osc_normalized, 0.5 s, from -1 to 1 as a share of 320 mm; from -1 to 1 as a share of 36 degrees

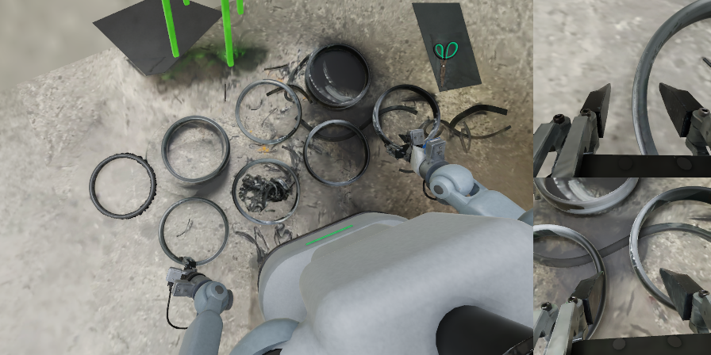R 247 -351 133, 59 -8 -81, -14 -99 0, 59. L 115 533 38, 35 47 -81, 79 -61 -1, 49. Camera 224 146 1115, 6 -3 -100, -38 -93 1

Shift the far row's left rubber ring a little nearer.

[0.000, 0.000, 0.000, 0.000, 0.000, 0.000, -0.18, -0.052, 0.135, 0.246, 0.006, -0.004, -0.002, -0.18]
